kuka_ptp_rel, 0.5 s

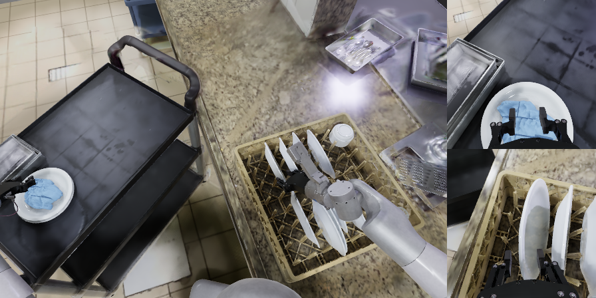R joints 85 52 -85 -108 95 48 -14, 494 -58 192, 48 48 -73, 74 -67 4, 36. L joints 17 62 -60 -64 -6 45 -65, 309 769 188, 72 15 -67, 21 -98 0, 34. Camera 92 61 1041, 48 10 -87, 21 -98 0

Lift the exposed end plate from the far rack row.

R: PTP_REL {A1 0.89, A2 -1.52, A3 -2.56, A4 1.60, A5 -0.32, A6 -1.85, A7 0.29}
R: GRIP(35.2)
L: GRIP(34.4)
